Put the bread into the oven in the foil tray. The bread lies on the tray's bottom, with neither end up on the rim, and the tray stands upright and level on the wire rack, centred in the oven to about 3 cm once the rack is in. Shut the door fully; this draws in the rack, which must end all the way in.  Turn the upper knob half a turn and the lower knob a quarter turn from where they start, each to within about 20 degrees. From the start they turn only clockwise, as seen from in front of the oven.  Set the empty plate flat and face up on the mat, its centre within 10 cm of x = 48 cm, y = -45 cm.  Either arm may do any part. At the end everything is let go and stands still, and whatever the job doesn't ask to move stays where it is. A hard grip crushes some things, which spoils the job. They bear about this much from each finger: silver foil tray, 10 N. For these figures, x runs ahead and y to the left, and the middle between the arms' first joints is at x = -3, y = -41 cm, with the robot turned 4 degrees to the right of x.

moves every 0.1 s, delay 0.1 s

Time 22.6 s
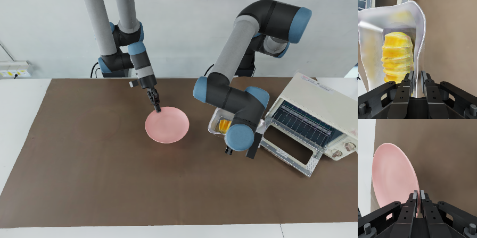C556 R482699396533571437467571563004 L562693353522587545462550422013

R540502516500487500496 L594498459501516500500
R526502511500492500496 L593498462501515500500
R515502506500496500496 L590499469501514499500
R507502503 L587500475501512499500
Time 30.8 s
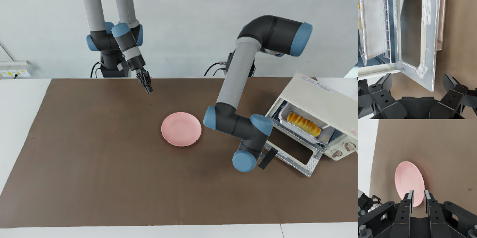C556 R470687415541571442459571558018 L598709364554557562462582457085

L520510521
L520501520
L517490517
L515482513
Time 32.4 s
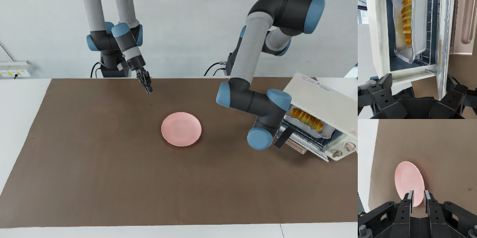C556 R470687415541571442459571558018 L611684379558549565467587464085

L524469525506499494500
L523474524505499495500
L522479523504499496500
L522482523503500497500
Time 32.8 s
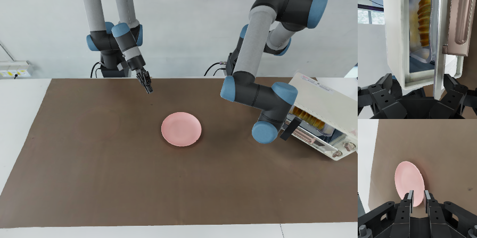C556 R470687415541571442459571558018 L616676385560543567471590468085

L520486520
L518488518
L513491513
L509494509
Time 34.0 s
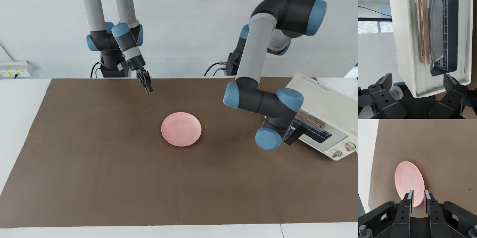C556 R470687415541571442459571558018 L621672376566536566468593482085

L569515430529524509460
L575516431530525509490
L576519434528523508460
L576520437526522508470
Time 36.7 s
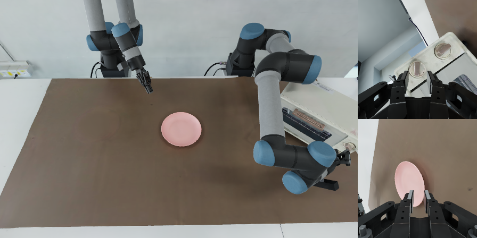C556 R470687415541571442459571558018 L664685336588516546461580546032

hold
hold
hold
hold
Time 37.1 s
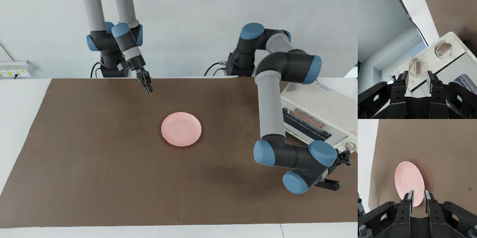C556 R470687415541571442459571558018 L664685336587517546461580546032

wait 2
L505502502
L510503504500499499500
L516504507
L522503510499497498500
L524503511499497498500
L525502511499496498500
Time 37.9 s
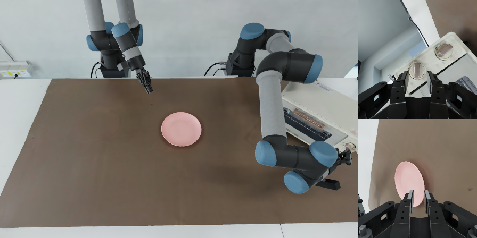C556 R470687415541571442459571558018 L667686337587515547461580545032

L522502510499496499500
L519501509500497499500
L514501507500498499487
L510501505500498499487
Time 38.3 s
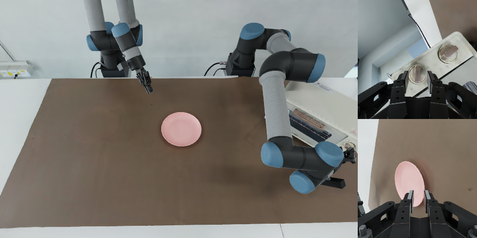C556 R470687415541571442459571558018 L671686339586515549461581544032

L507500503500499500487
L505499502
L504500502509501505494
L504500501518503511500
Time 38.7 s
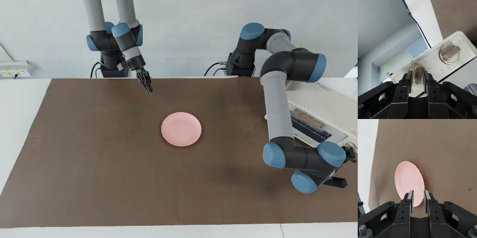C556 R470687415541571442459571558018 L672686340586515549461581544019

L503500501533505519500
L503499501544507526500
L502499501554509532500
L502500501560510536500
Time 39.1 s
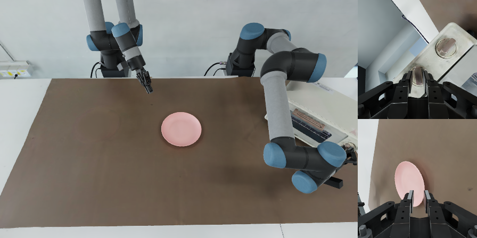C556 R470687415541571442459571558018 L673686340586514549454563562019

L502501501564511539500
L502501501566511540500
L502500501567511540500
L502499500568512540500
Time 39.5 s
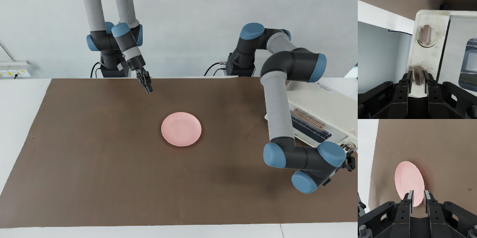C556 R470687415541571442459571558018 L673687340586514549449507586019

L502499500568512540500
L502499500568512541500
L502499500568512541500
L502499500568511541500
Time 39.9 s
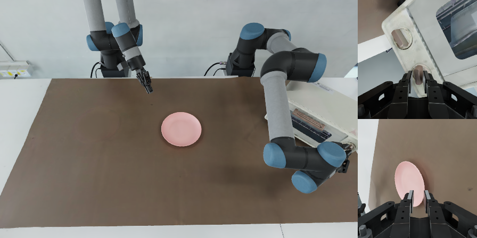C556 R470687415541571442459571558018 L673687340586514549469438572019

L502499500567511540500
L502499500566511540500
L502500500564511538500
L502501501562511537500
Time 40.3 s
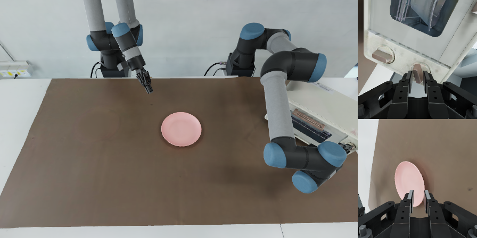C556 R470687415541571442459571558018 L673686339586515549501404527019

L502501501558510534500
L502500501555509532500
L502499501550508530500
L501499500547508529500
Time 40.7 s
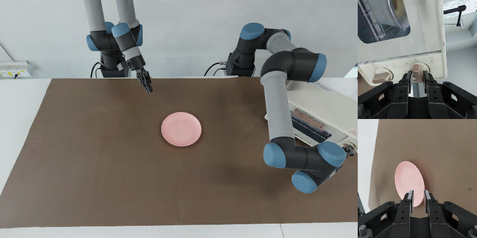C556 R470687415541571442459571558018 L673687340586514549525405483019

L501500500542507525500
L502501500537506522500
L502500501526504515500
L502500501517503510500
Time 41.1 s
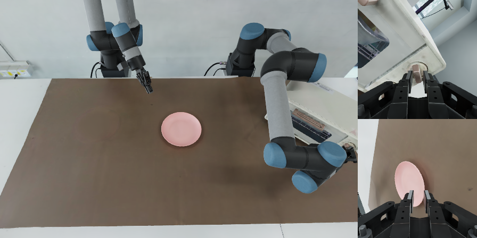C556 R470687415541571442459571558018 L673686340586515549542424450019

L502501501509501505513
L502501501505501503513
L502500500502500501513
L502501500501500501513
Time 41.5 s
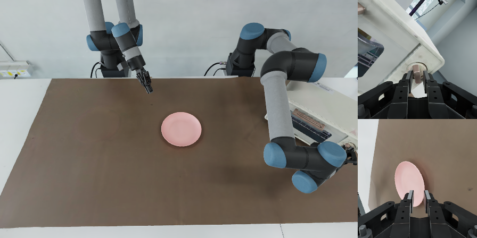C556 R470687415541571442459571558018 L673687340586514549545433441026

L496499497500501501506
L491499495500502501500
L485503492505504504500
L480507490509506507500
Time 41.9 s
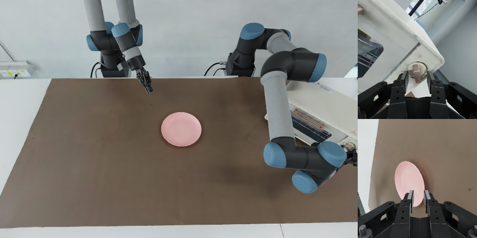C556 R470687415541571442459571558018 L672687339586515549546434440032

L479517490519508513500
L481527491527510517500
L485536494534511521500
L490542496539511523500
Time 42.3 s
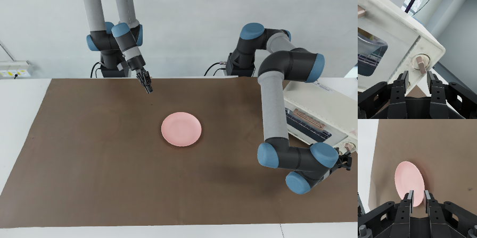C556 R470687415541571442459571558018 L668691337587516546547448429032

L493541498538510522500
L495539499535509520500
L496529500526507514500
L497520500517504509500
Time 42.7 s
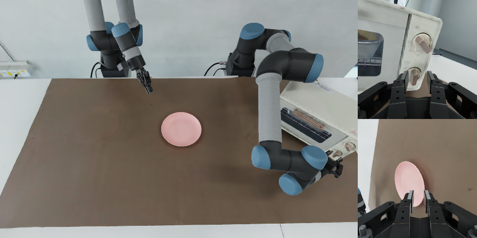C556 R470687415541571442459571558018 L667700337588517544547481414032

L497513500509503505500
L497508499505501502500
L497505499
L497504499
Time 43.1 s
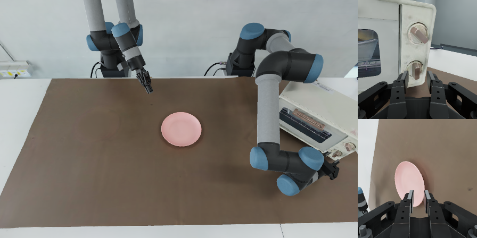C556 R470687415541571442459571558018 L667703337588518544546494411032

L497503499
L498502500
hold
hold
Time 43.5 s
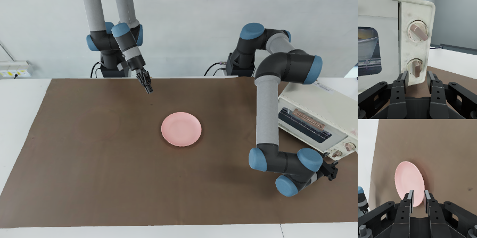C556 R470687415541571442459571558018 L666704337588517544546495411032

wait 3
L505499503499498503500
L509499506499496506500
L515499509499494508500
L519499511499493508500
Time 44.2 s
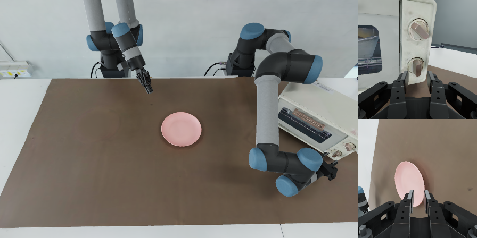C556 R470687415541571442459571558018 L667705338587519545547495412032

L520499511499494506500
L519499510500495504500
L514498507500497503487
L510497505500498502487
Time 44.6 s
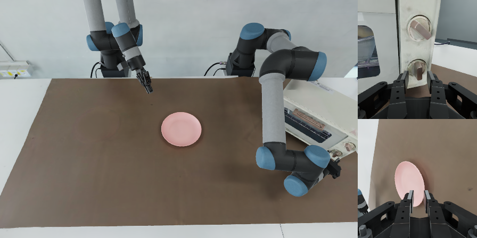C556 R470687415541571442459571558018 L671706340584523549551498414032

L507497503499499501487
L505496501
L504496501508502505494
L503496500516504511500
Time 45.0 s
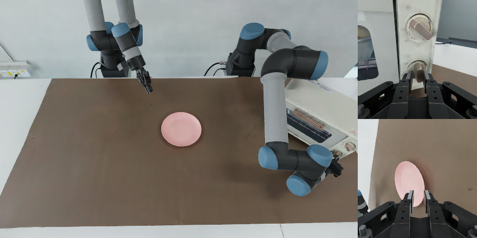C556 R470687415541571442459571558018 L672706341583524550552499415019

L503496500530508519500
L502497500540512526500
L502497500549515531500
L502498500555516535500
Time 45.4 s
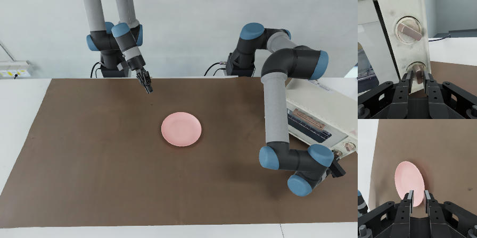C556 R470687415541571442459571558018 L672705341583524550545523414019

L502498500558517536500
L501498500558517537500
L501498500556516535500
L501498500554516534500
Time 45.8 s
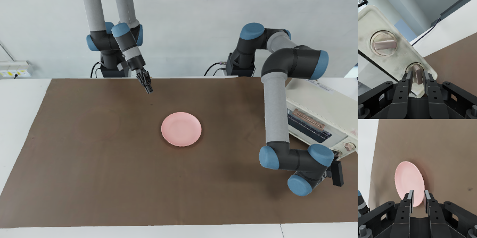C556 R470687415541571442459571558018 L672705341583524550521570432019

L501498500549514531500
L502499501546513529500
L502499501539512525500
L502499501534510521500
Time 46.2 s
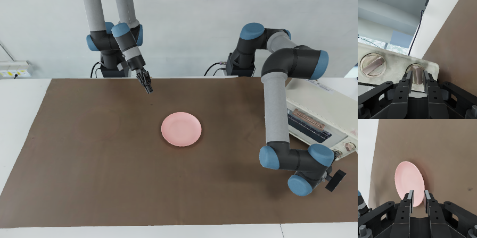C556 R470687415541571442459571558018 L672705341583524550492594467019

L502499500524507515500
L502499500515505509500
L502498500508502505513
L502499500504501503513
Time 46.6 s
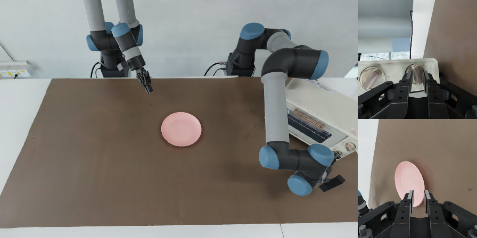C556 R470687415541571442459571558018 L672705341583524550477597491019

L501498500502500501513
L501498500501500501513
L496497497501502499506
L490497494502504498500
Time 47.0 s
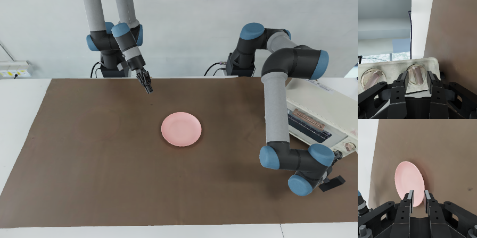C556 R470687415541571442459571558018 L672705341583524550476597493032

L482493490500505498500
L474489487499507499500
L470482485495506502500
L468475484491504505500
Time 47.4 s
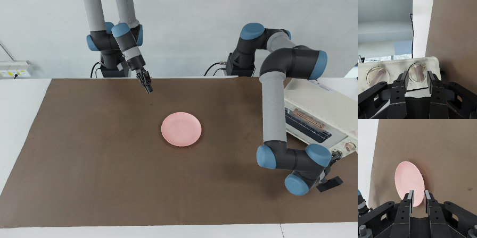C556 R470687415541571442459571558018 L669703339585523548477597495032

L471471485488502508500
L474470486486500510500
L481477490489500508500
L487484493492500506500
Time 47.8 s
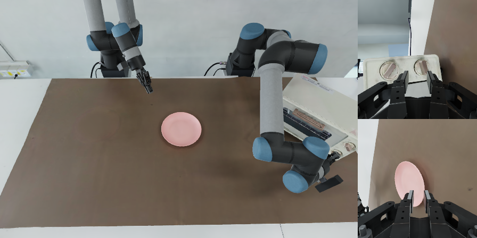C556 R470687415541571442459571558018 L663697336584532544471595488032

L491490496495500503500
L494495498497500502500
L495497499
L496498499
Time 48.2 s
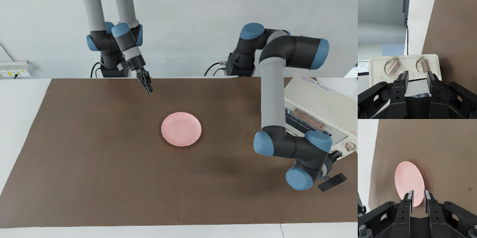C556 R470687415541571442459571558018 L661694335583537543467593483032

L497499499
L498499499
hold
hold
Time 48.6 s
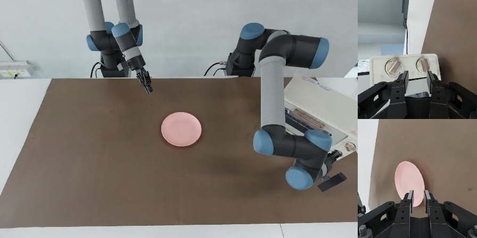C556 R470687415541571442459571558018 L660694335582538542467593482032

hold
hold
hold
hold
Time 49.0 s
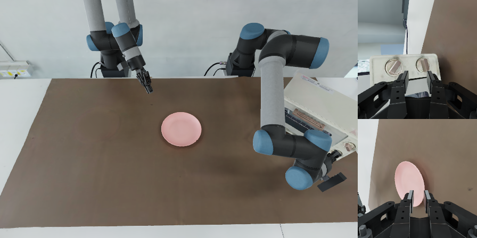C556 R470687415541571442459571558018 L660694335582538542467593482032

hold
hold
hold
hold
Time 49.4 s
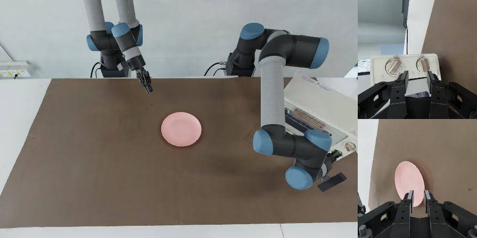C556 R470687415541571442459571558018 L660694335583538542467593482032

hold
hold
hold
hold
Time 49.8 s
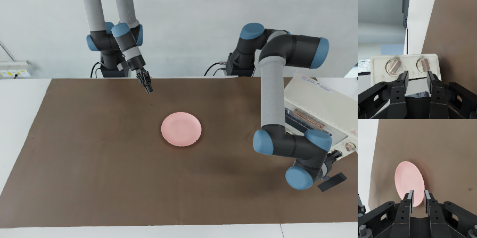C556 R470687415541571442459571558018 L660694335583538542467593482032

done
